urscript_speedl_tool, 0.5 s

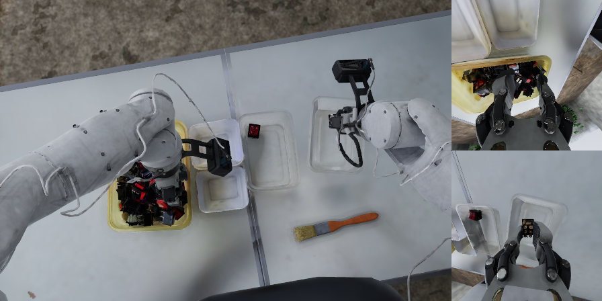R 242 1007 298, -23 92 32, 97 20 13, 21. L -103 977 140, 7 95 -30, 11 -30 -95, 41. Camera 1078, 0 97 22, 100 0 0

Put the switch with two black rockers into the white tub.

speedl(in_tool([-0.012, 0.008, 0.036, 0.00, 0.01, 0.00]), a=5) # right
rq_move(239) # right
speedl(in_tool([0.001, -0.001, 0.025, 0.04, 0.01, 0.03]), a=5) # left
rq_move(166) # left
